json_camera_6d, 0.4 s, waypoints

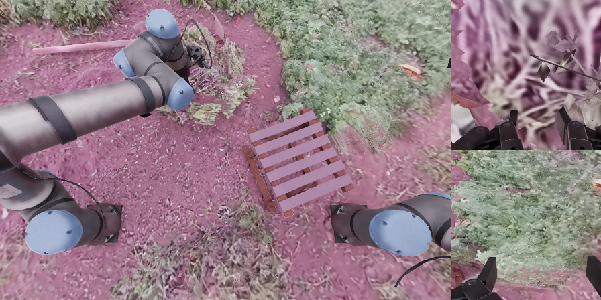R 537 -190 408, 1 -22 98, 100 2 -1, 88. L -160 -242 771, 1 26 96, 57 79 -22, 39. Camera 760, -1 -26 -97
{"right": {"position": [0.537, -0.190, 0.408], "rotation": [0.019, -0.976, -0.218, 1.000, 0.021, -0.006], "gripper": 0.088}, "left": {"position": [-0.160, -0.242, 0.771], "rotation": [0.820, -0.555, 0.141, 0.572, 0.789, -0.222], "gripper": 0.039}}

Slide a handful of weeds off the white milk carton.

{"right": {"position": [0.537, -0.190, 0.408], "rotation": [0.019, -0.976, -0.218, 1.000, 0.021, -0.006], "gripper": 0.088}, "left": {"position": [-0.092, -0.288, 0.783], "rotation": [0.819, -0.555, 0.143, 0.573, 0.788, -0.224], "gripper": 0.040}}
